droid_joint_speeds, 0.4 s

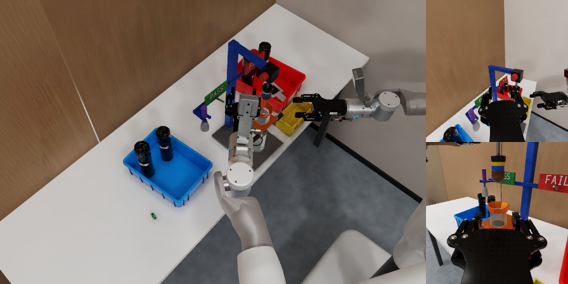R joints 23 57 -53 -102 53 -20 5, 487 -106 234, 73 69 1, 69 -73 0, 47. L joints -57 51 64 -93 -69 -2 -14, 574 55 370, 62 -78 0, -78 -62 -1, 48. Camera 168 610 1183, 37 -40 -84, -73 -68 0

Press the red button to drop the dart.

[0.00, 0.00, 0.00, 0.00, 0.00, 0.00, 0.00, 0.33, -0.08, -0.24, 0.03, 0.02, 0.04, 0.12, 0.20, 0.33]
